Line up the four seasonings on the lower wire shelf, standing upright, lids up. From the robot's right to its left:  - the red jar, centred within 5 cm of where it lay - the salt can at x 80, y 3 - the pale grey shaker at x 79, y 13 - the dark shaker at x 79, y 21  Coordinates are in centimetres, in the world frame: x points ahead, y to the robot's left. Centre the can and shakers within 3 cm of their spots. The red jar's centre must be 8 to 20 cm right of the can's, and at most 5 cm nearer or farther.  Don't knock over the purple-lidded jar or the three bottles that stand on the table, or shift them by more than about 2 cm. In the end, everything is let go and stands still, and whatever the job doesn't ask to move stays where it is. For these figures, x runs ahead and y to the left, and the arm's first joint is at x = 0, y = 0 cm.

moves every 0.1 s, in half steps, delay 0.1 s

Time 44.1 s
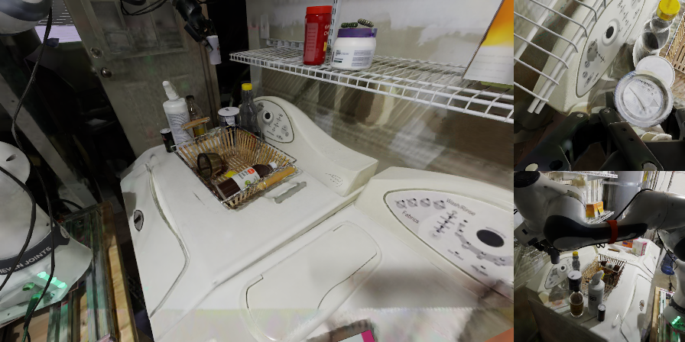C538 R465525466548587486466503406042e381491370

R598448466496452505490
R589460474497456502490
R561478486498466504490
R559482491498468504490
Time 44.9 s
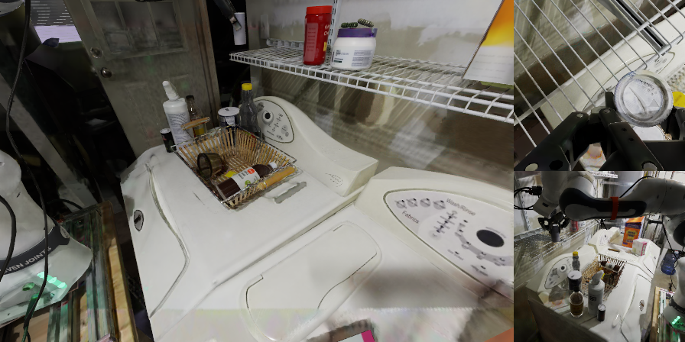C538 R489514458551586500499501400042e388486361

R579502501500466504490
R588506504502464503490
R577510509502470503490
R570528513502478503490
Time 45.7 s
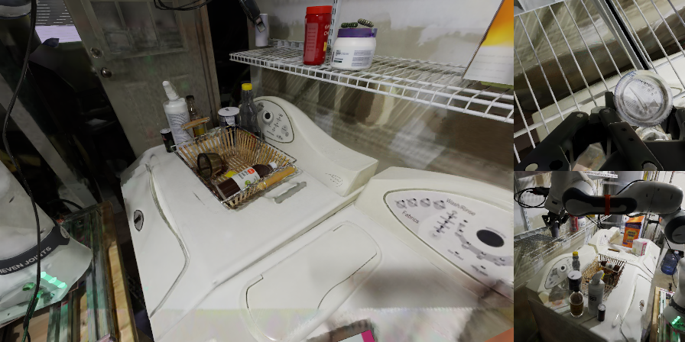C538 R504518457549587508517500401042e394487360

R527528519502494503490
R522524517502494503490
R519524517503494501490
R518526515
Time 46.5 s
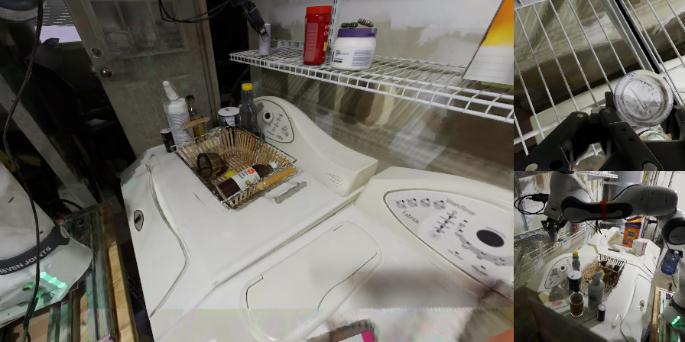C538 R506524458549587510518500402042e395488361

R512510505
R512508505
R510506506
R509506504
R509506504
R509506504
R509506504
R509506504
R509506504
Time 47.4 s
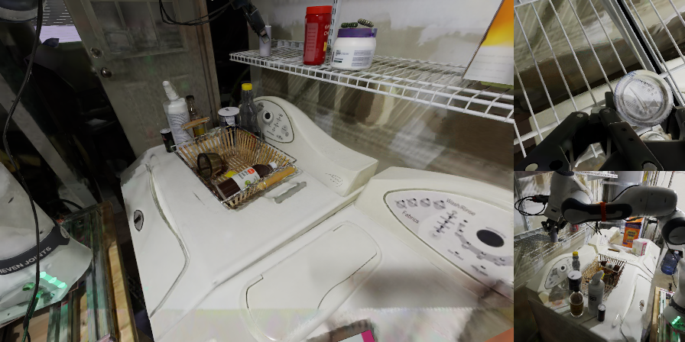C538 R507525458549587510519501402042e395488361

R507506505
R506504506
R504502507
R503500505
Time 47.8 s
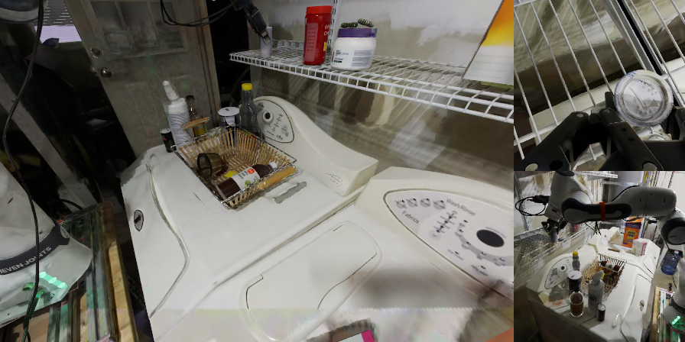C538 R507526458548587511519501402042e396489361

R503500505
R503500505
R503500505
R503500505
R503500505
R502500503
hold
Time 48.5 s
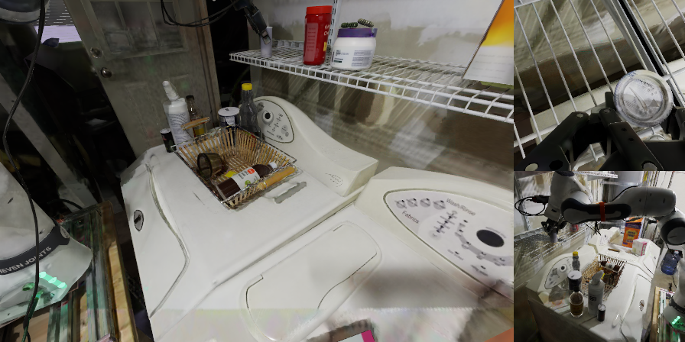C538 R508526459548587511520501402042e396489361

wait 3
R501496497
R502492496
R506492494
R507494492
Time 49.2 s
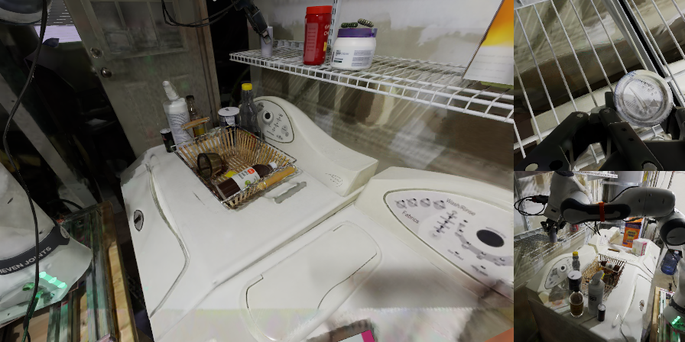C538 R508525459548587511520502402042e396489362

R505498493
R500502493
R498504497
R496506498
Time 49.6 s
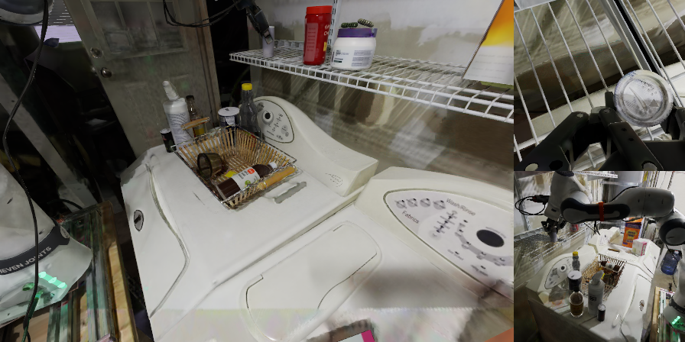C538 R509526458548587511519502402042e397490362

R496508498
R496510498
R496510498
R496510498
R496510498
R496510498
R496510498
R496510498
R496510498
R496510498
R497506499501504502490
R498500504504506502490
R498500504504506502519
R498500504504506502519
R498500504504506502519
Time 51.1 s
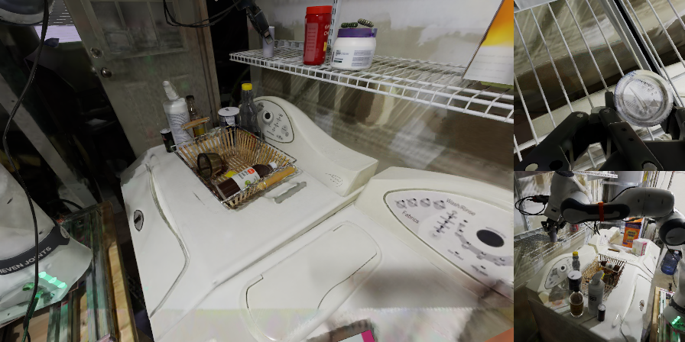C538 R509526459548587511519502402048e397490362

R497498502503506501513
R498492501
R498488501
R497486499
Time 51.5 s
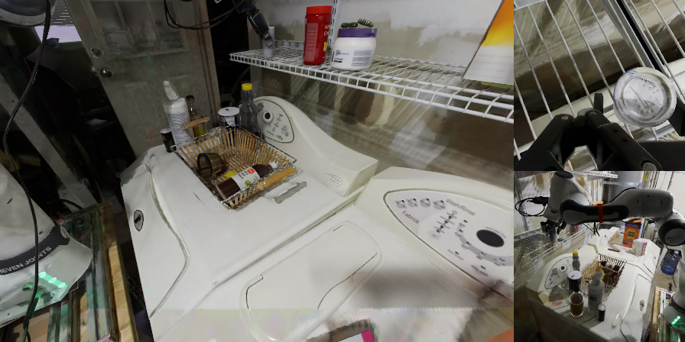C538 R509527459548587511517503402061e397490362

R497486499
R497486499
R497486499
R497486499
R497486499
R492474498
R484462496
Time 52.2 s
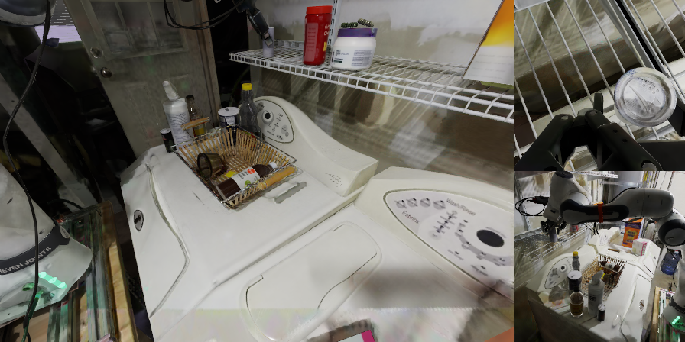C538 R509526460548587512517504401061e397490362

R462438487
R444416479
R423418475496508500500
R411428473495514499500
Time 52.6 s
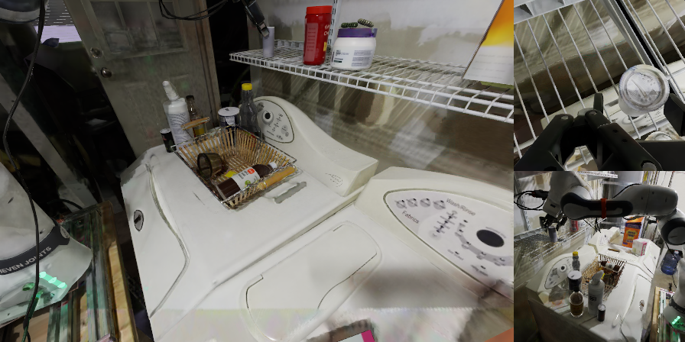C538 R504517460549586513517505402061e394488361

R404446474493520500500
R429472477493516500500
R428486475492522498500
R426494471491528496500
